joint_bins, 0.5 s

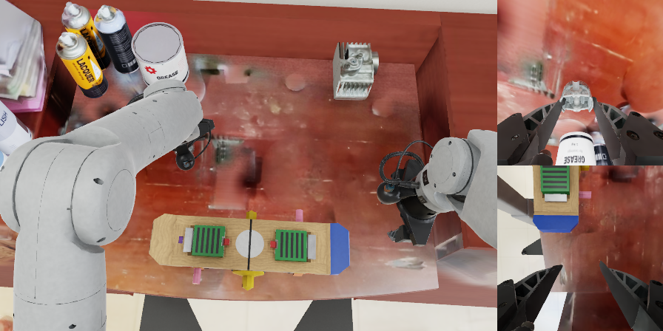R joints -112 65 84 -112 71 -4 45, 352 -263 142, 0 17 -99, 100 0 0, 70. L joints 146 92 -98 -83 -25 -20 -22, 526 161 49, 25 9 -96, -34 94 0, 50. Camera 103 -12 972, 38 2 -93, 6 -100 0

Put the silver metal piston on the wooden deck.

128 128 128 128 128 128 128 218 97 98 83 79 123 163 82 22
